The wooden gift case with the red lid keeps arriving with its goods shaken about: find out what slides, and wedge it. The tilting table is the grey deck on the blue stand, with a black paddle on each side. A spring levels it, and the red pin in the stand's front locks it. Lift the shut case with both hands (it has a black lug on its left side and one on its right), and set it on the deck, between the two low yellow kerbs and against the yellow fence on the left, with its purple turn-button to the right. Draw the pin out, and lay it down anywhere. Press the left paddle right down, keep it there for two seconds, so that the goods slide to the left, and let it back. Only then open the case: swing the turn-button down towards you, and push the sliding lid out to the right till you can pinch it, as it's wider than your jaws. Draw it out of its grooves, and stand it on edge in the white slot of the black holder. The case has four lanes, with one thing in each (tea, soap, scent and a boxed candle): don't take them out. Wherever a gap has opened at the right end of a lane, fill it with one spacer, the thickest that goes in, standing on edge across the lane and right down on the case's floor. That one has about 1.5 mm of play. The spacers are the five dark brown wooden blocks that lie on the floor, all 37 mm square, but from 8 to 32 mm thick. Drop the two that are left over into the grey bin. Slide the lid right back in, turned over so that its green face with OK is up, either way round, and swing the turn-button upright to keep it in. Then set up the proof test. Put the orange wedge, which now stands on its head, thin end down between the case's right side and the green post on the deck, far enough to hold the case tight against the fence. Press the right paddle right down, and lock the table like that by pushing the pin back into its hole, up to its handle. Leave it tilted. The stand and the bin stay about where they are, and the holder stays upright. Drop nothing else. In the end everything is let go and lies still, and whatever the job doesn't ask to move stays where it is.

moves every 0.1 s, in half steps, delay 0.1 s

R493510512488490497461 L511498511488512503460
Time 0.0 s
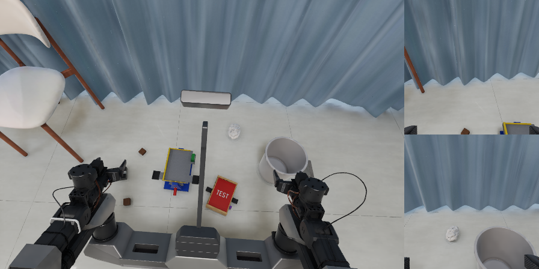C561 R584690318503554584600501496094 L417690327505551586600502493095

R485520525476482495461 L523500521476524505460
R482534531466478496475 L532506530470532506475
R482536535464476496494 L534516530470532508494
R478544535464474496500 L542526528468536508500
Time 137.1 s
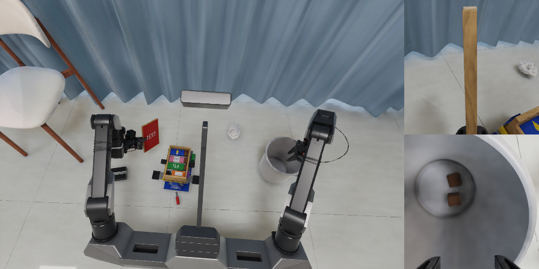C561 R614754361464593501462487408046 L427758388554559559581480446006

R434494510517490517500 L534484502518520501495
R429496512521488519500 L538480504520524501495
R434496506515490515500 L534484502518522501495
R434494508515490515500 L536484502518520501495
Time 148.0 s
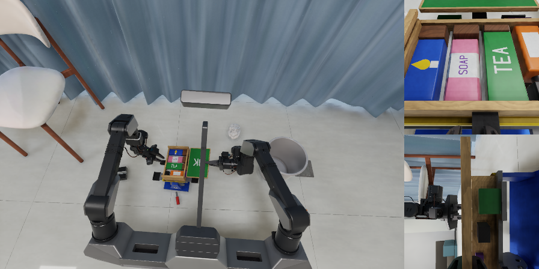C561 R509775359402515510515599499006 L448789368566575492489499401019

R486502499
R486502501
R488502501
R486502499
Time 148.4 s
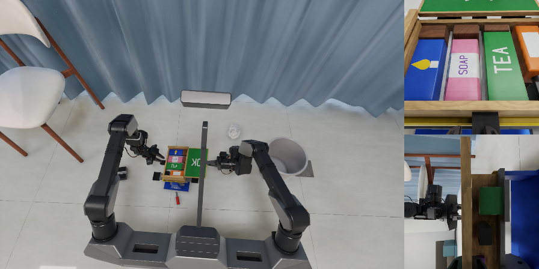C561 R506776359402515510515599499006 L448789368566575492489499401019

R486504499
R484502499
R490502499
R496500498
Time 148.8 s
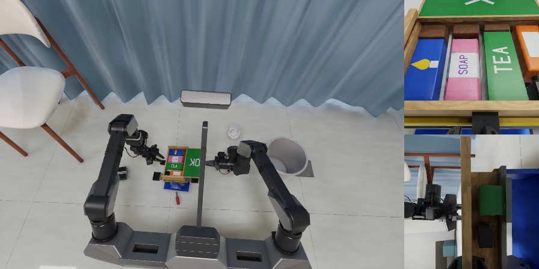C561 R503776359402515510515599499006 L448789368566575492489499401019

hold
hold
R484504501
R466506504
R458506502
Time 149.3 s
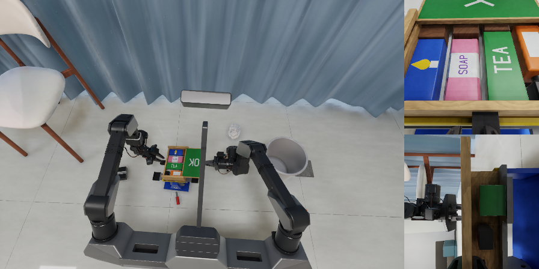C561 R502777359402516510515599498006 L448789368566575492489500401019

R462504502
R470504500
R484502499
R486502499
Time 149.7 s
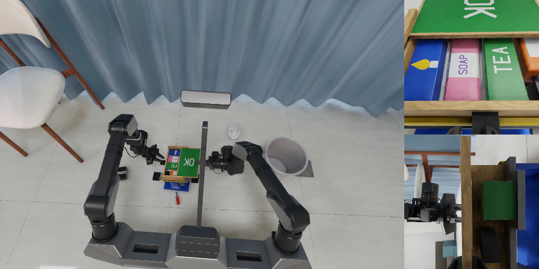C561 R495778360402516510516599498006 L448789368566575492489500401019

R486502501
R484502501
R484502501
R484502501
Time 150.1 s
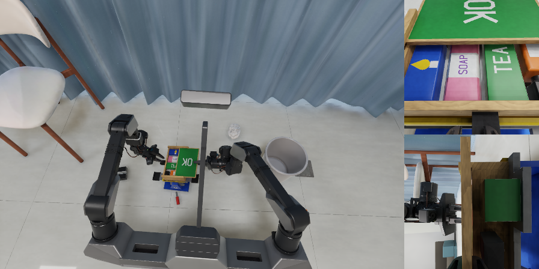C561 R493778360402516510516599498006 L448789368566575492489500401019

R484500501
R490500499
R496500498
hold
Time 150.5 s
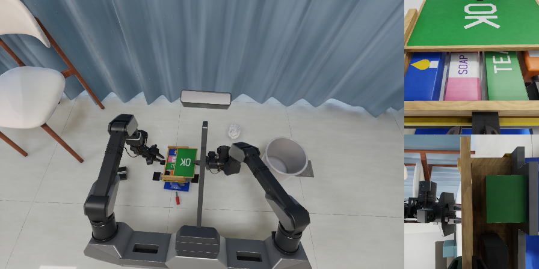C561 R490779360402516510516599498006 L448789368566575492489500401019

hold
R500500502500500498521
R500500500500500498521
R500498500500500500515
R502504500
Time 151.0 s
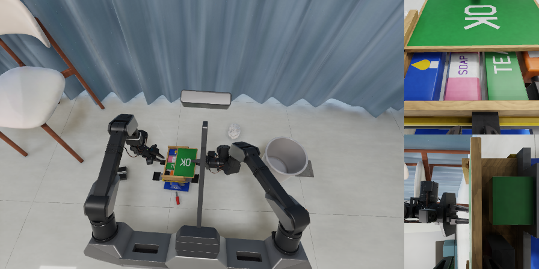C561 R490778361402515510515599499025 L448789368566575492489499401019

R504506498
R502506498
R502504496
R530496494500500498500
R558488493
R548478501
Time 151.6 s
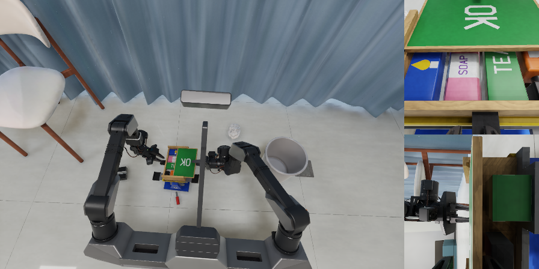C561 R492778359402516509516599499026 L448789368566575492489499401019

R521466513
R487468515
R473482512
R454494509
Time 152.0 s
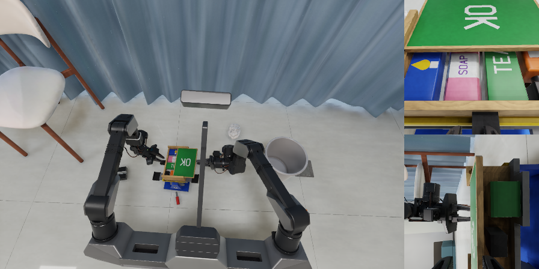C561 R496775360402517510517599498026 L448789368566575492489499401019

R440502507
R432504504
R430504502
R448502501
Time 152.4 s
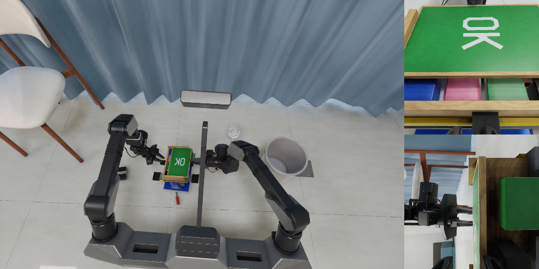C561 R486776362402517510517598498026 L448789368566575492489500401019

R466500500
R484498501
R492500498
R508494496
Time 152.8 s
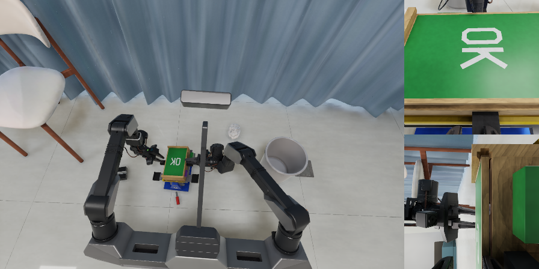C561 R481776362402516510516599499026 L448789368565575493489500401019

R522486495
R527492476499502486500
R528498464501502476500
R522496459499500476500
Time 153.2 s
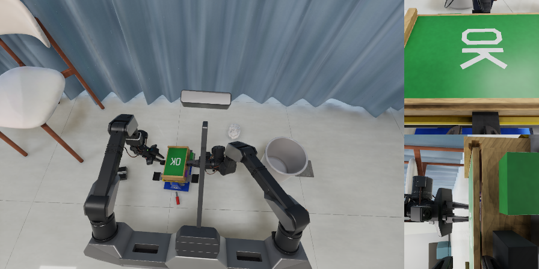C561 R485778358403523511523597498026 L448789368566575492489500401019

R514494461497498480500
R508492467499498484500
R503488486502500494500
R501490490502500496500
